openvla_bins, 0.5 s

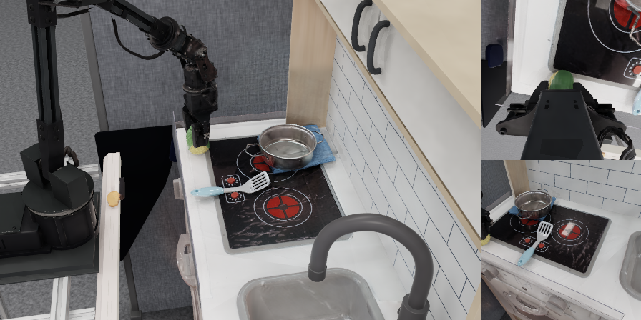R -76 -46 1031, 0 79 62, 39 57 -72, 33. Camera 645, 0 -78 -63

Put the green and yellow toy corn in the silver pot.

138 108 107 125 127 129 89
